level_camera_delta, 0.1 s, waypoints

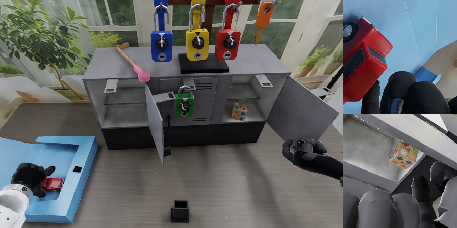R 387 491 390, 16 27 95, 99 1 -16, 11, tips -27 -144 195, -17 -152 189, -16 -120 109, -5 -119 103, 9 -115 89. L -461 666 338, -28 96 4, -16 -9 98, 54, tips -50 141 180, -32 200 181, -9 140 101, 4 137 77, 16 137 66. Camera 697, 0 69 73, 100 0 0

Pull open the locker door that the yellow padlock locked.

R483504506501503497499t499501500r500500500l500500500 L500500500500500499501t500500500i500500500l500500500
